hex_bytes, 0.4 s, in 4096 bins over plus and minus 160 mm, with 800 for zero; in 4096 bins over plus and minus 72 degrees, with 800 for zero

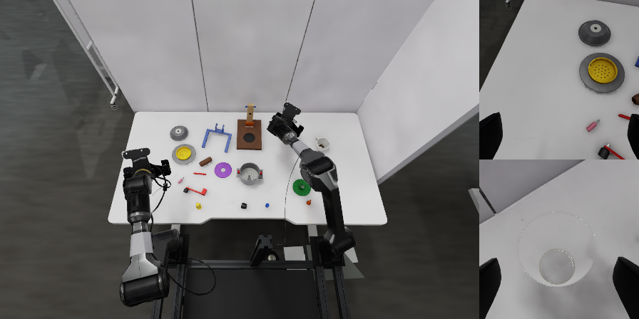R 246 930 689, 44 70 57, 79 1 -62, 91. L -318 795 396, -18 74 65, 97 2 24, 99. Camera 1043, 1 88 47, 100 -1 0

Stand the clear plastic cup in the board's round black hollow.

7F58099088037FF804123800800800800800800000
